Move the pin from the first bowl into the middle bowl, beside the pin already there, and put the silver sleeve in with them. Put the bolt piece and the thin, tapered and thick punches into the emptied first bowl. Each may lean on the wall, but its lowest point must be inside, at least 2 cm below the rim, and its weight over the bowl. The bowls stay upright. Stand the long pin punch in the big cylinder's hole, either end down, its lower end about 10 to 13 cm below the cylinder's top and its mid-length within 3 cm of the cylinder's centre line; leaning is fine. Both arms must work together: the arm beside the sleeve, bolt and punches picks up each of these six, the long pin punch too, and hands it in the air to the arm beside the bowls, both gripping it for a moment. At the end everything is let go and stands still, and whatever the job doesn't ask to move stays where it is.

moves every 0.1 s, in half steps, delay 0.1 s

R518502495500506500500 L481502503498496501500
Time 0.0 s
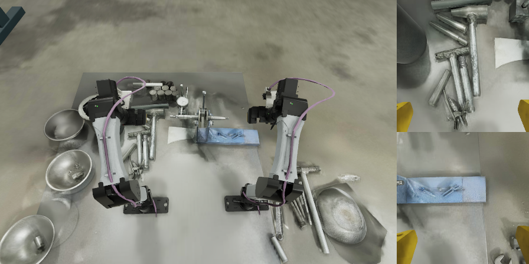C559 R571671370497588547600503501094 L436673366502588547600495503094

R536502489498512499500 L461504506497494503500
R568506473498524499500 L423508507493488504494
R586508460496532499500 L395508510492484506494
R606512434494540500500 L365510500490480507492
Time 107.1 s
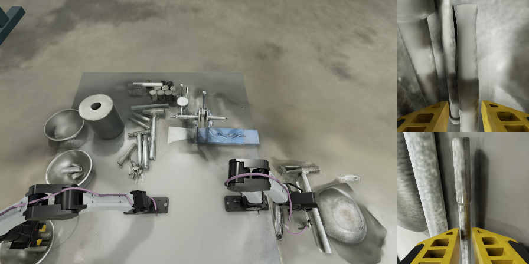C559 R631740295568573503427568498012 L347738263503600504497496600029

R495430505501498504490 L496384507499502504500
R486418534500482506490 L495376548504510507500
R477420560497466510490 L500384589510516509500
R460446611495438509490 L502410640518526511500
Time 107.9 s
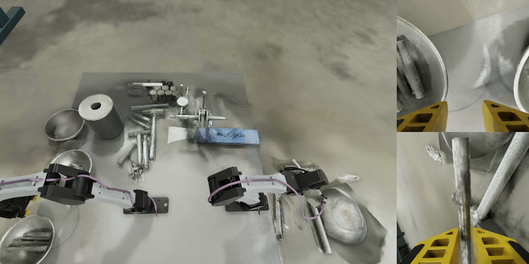C559 R628714323566565538448576460012 L346711294491599514521488597033

R408472649496400478490 L524454675538534521500
R393466638499400473490 L535452672538536521500
R383466629502400471490 L546450671540536520500
R372462616505400468490 L563450667541538518505
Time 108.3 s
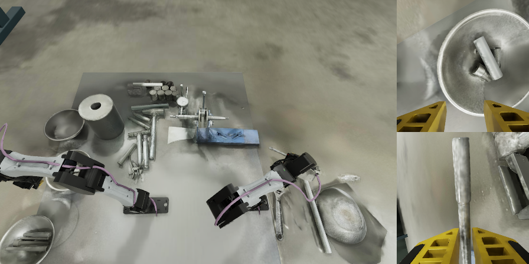C559 R614710345548559565481579442012 L352704318487595529539478589033

R364460607509400467490 L572448664543540516505
R354458590514402466490 L588450653544540512505
R345454579518402466490 L595448649545542511500
R338452560524404465490 L609450637543544508500
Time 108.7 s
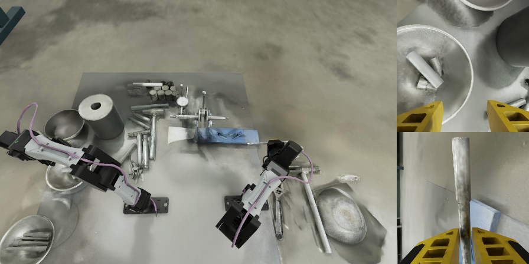C559 R591705362515552584524581446012 L367697343490588547560468573040

R333452547526404466490 L617448631546546507500
R331452525531404469490 L632448616546548505500
R327456510533406472490 L638448607546550500500
R329456489536406475490 L649448592546552498505
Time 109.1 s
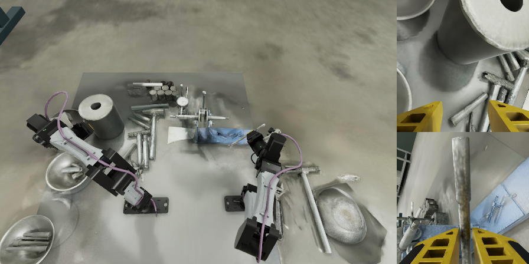C559 R563699370476542587558579478012 L388690361501577563577458549040

R327456474540406476490 L656448581547554496505
R334458455543408481490 L664452561546556492505
R336460441544408483490 L667450549546558492500
R345464423545410488490 L670452529544560490500
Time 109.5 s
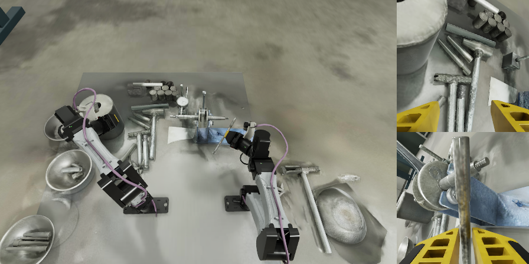C559 R531692363434531569565570530012 L419683372525563574586450513047

R353468409546412492490 L674454516543562487500
R375472405542420497490 L674456493542564483500
R395480408538428498490 L674458478543566481500
R425490425529446500490 L670460456541568480506
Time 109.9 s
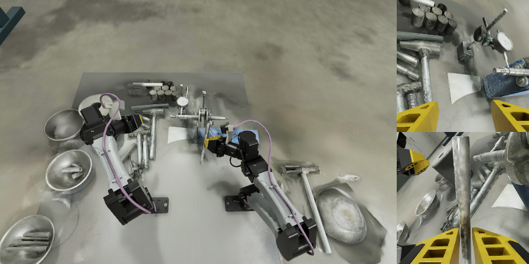C559 R510686350412522542547558567012 L445679371549550572582447481047

R444496439522458502490 L666462441539570478506
R470500465514476502490 L656464419538574477506
R486506482508486500490 L647470404536576475500
R496512493502494501490 L635478405532572476500
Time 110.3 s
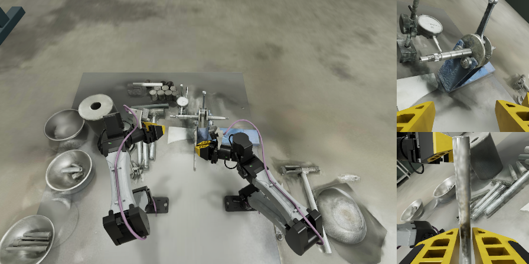C559 R502683341405518525531549581012 L472676359576534556564446445054

R497514495 L623486408527568478500
R497516497 L602488446519548483500
R497518497 L586486483516528486500
R499516498 L573486514511510489500
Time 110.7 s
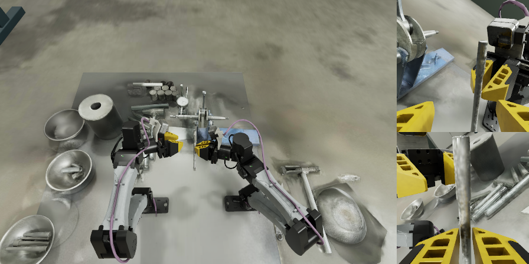C559 R502684340404517524529548582012 L494677342594521527534448422055

R499510498 L565486535510498493500
R499504498 L552486544510492494487
L543490545510490494487
L525492538509490496493
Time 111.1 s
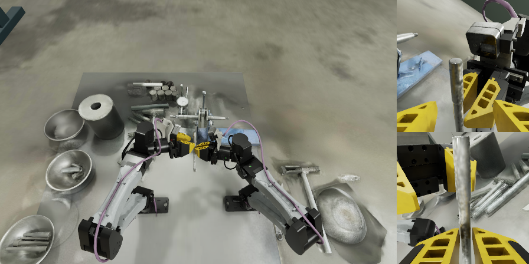C559 R501685340404517523529549582012 L503677343595519524531448420046

L513490529507492496500
L505488520507494496500
L504488514507498496500
L506490510507500496500
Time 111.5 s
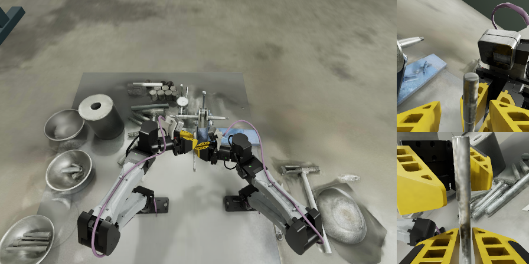C559 R501685340404517523529549582012 L505677347594519528534448422043

L504492507507502498500
L505496505505502497500
L503498503
hold
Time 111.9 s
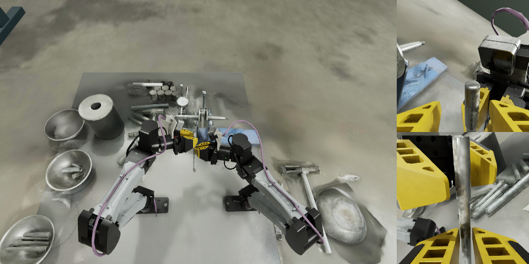C559 R501685340404517523529549582012 L505676348594517529534450420043

hold
hold
hold
hold
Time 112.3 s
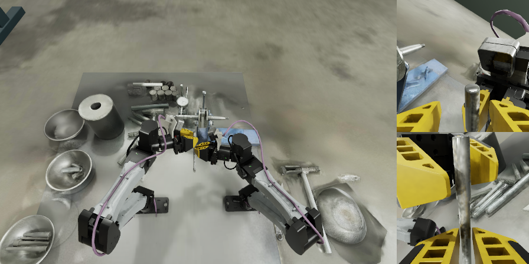C559 R501685340404517523529549582012 L505676348594517529533450420043

hold
hold
hold
hold
hold
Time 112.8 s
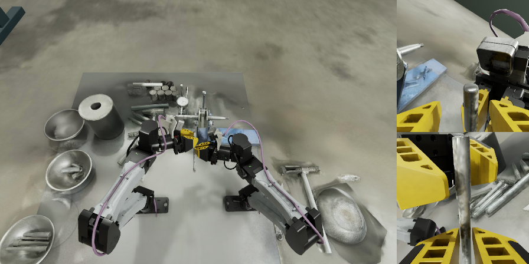C559 R501685340404517523529549582012 L505676348595517528533450420043

L501500498499500502460
L502498494499500502460
L501498496499500502480
L500498500499496502489
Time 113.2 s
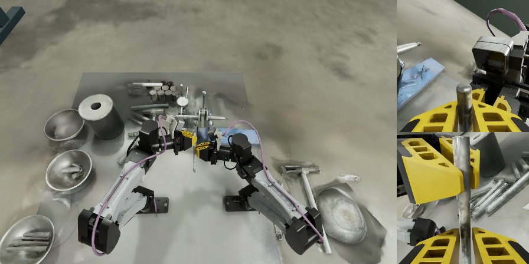C559 R501685340404518523529550582012 L506676347595516527531449420011

L500498500501496502489
L499498502501496502489
hold
L499498502
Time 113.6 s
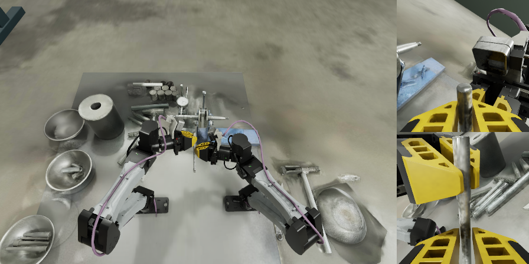C559 R501685340404518523529550582012 L506676347595517527532449420012

hold
hold
hold
hold
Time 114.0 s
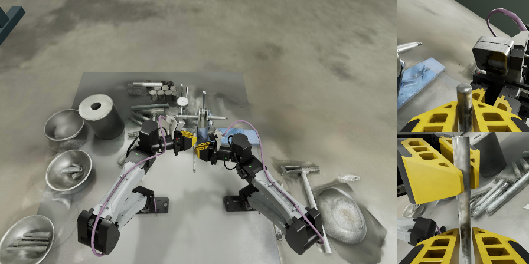C559 R501685340404518523529550582012 L506676347595517527532449420012

R501498502502500499516
R501496502502500499516
R515494500502500501522
R528490497502500501510 L497492503
R550480493501504502520 L479484502507498498490
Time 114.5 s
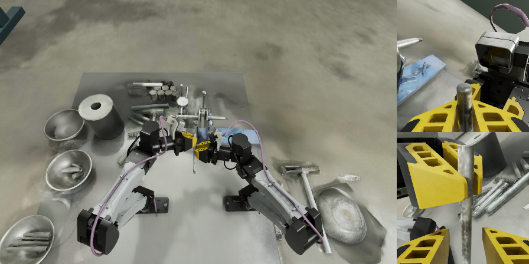C559 R503685340404517524529549582035 L506677347594519528533448421012

R564470485503506505515 L460480501507496498490
R566454481505510512507 L439466526510484501490
R560444479506512516500 L430452551515474504490
R543450481504508516500 L421440588520462510490
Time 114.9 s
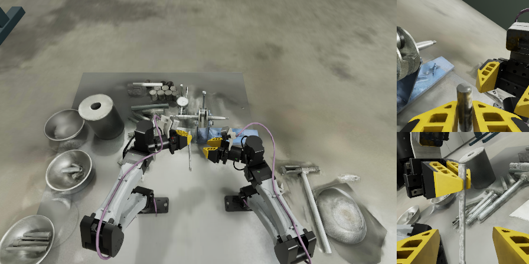C559 R513678340406509533534544583050 L499676351591519536541450424012

R530460488498508514500 L416440615521452512490
R515478492495502509500 L403444631520442516490
R506486493494498507500 L389446635522436517490
R502492494495498503500 L372440630524432519490
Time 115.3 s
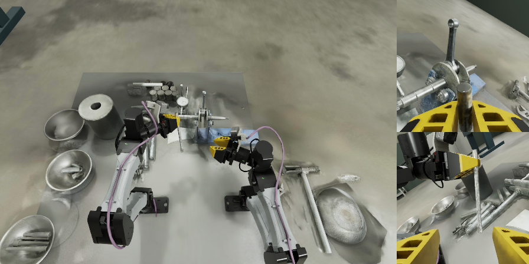C559 R518672339408502538536543583050 L485669369578522559562458434012

R501496496 L361430625528432520490
R501496498 L351428618527432522490
R501496498 L343428608527432522490
L334430595525432524490
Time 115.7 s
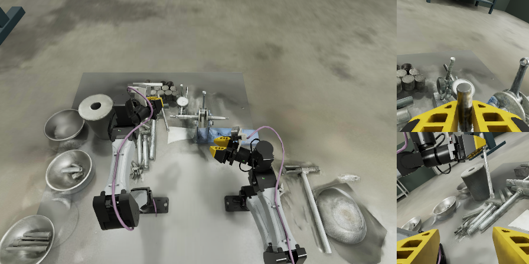C559 R518671339407502538535544583050 L464663390550523583585469457012

L327430584523432523490
R502504501 L320428570523432523490
R502506501 L315428560523432523490
L311430545520432524490
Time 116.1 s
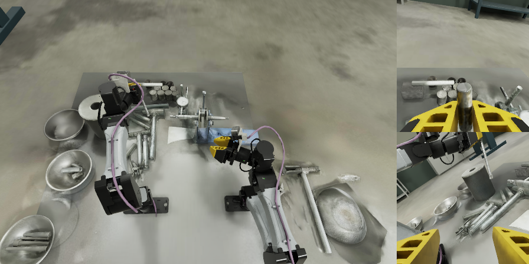C559 R518671339407502538534545582050 L437658404517523596597480488011

L310430534520432524490
L308430517520432526490
L307432506518432526490
L321436493516438523490
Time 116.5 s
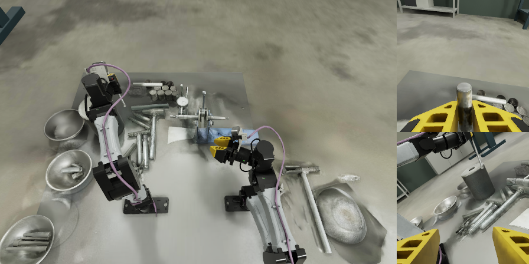C559 R518671339407502538534546582050 L407653410482520596597490520011

L336440485516442523490
L380460483514458518490
L415478484514468516490
L453480489513482512490
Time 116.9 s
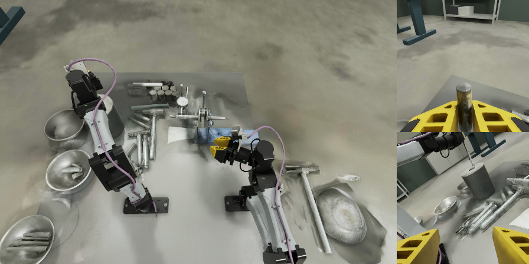C559 R518671339407502538534546582050 L382651409454516587588497547011

L473476494511490511490
L483480495510494509490
L484486498509496507490
L484488498507496506490
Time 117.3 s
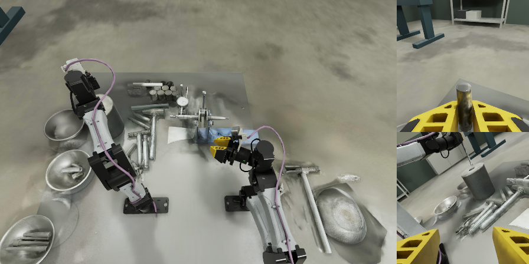C559 R518671339407502538534546582050 L381649408451513586587498549011

L487490496507496504490
L488492499505496504490
L494496500
L498498501
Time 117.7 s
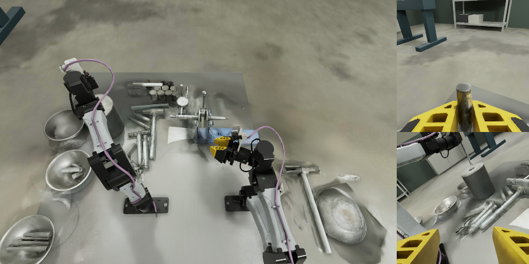C559 R518671339407502538534546582050 L379648408450509586586499551011

hold
hold
hold
hold
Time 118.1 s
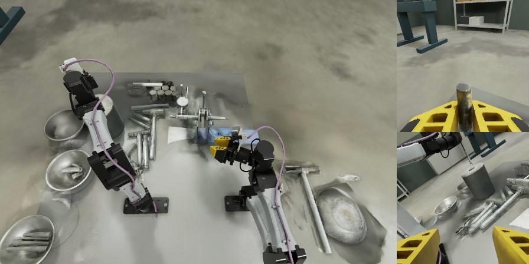C559 R518671339407502538535546582050 L379648408449509586586499551011

L499514487
L498524477
L501544475
L506540477
L515526483509504507490
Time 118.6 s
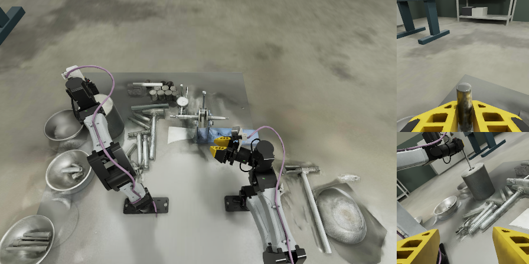C559 R518671339407502538534546582050 L377661406448516584585499553011

L515518490512504508490
L513516491514504508490
L512516493514504508490
L512520495514504508490
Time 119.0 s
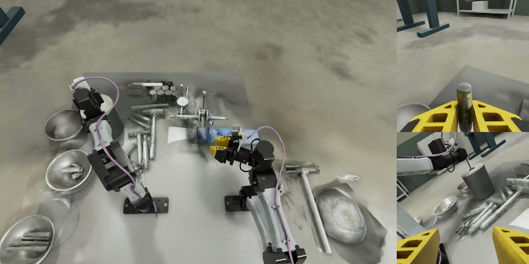C559 R518671339407502538534546582050 L378673404448516584585499553011

L509526496514504508490
L508522500512504508490
L505520504510504507490
L505510505509504505490
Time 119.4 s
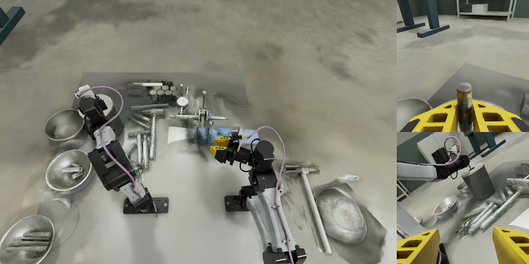C559 R518671339407502538534546582050 L378680403448512584585499553011

L505504504507504504490
L505504504505504504490
L505508504505504504490
L505508505
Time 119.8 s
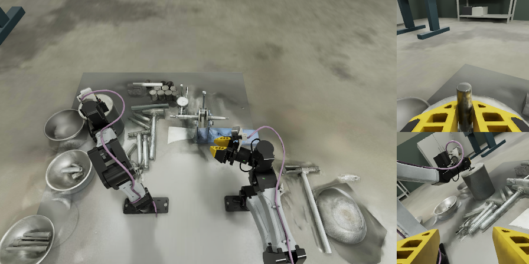C559 R518671339407502538534546582050 L379682403447510585585499553011

L505504505
L505498505
L505498504
L505500504
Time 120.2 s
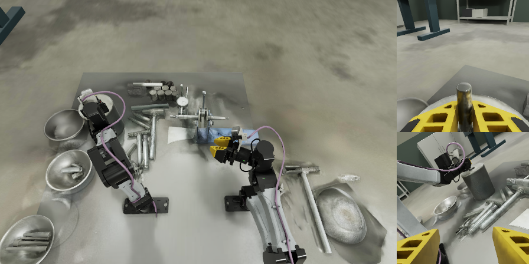C559 R518671339407502538534546582050 L378682403448508585585499553011

L505502504
L503502503
hold
hold
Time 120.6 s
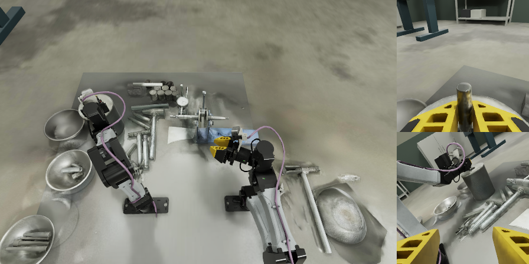C559 R518671339407502538534545582050 L379683404449508585586499552011

hold
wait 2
L500498500500500500539
L500498500500500500539
L500500500498500499528
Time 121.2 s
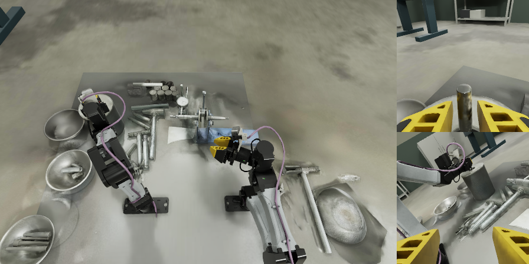C559 R518671339407502538534545582050 L379682404449507586586499551035

L500506500
L511508482
L520508466
L538500440
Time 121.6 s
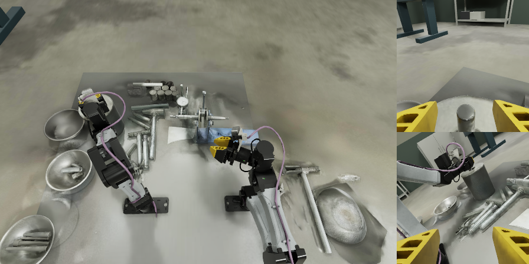C559 R518671339407502538534546582050 L380682403449507586586499551049

L549482422
L553460413
L553452413
L543464429
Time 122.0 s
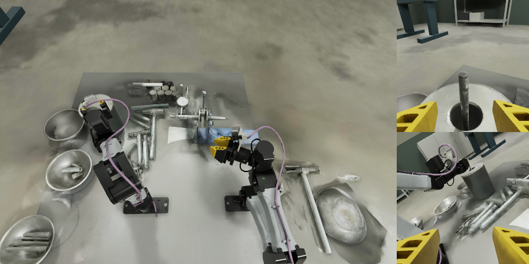C559 R518671339407502538534546582050 L387677391449505586586499551049

L533484443491500493500
L517514468488500490500
L507534483486500490500
L502538494488500490500
